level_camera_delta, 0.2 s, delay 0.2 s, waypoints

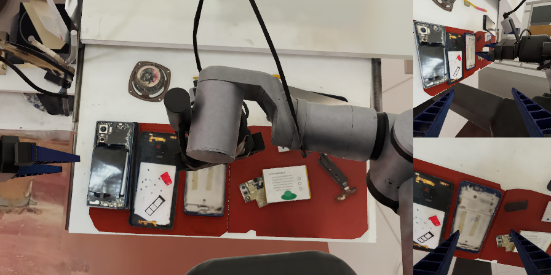R 22 1028 168, 0 100 0, 97 0 25, 87. L -222 887 141, 87 49 8, 49 -87 4, 94. Camera 1080, 0 98 20, 100 0 0

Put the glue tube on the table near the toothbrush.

R529497510501464500493 L500500500500500500501
